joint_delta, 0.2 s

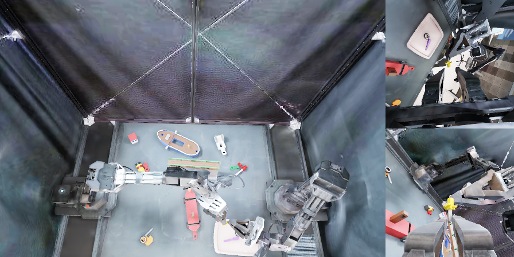R joints 61 -8 55 -98 84 77, -127 -156 233, 31 95 2, 46 -16 87, 5. L joints 0 24 -26 -38 60 -39, -125 -112 262, -53 -51 -67, -44 -51 74, 28. Camera -222 6 1251, 44 0 -90, 2 -100 1

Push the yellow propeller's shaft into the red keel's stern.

R500500500500500500495 L495519488501493497500
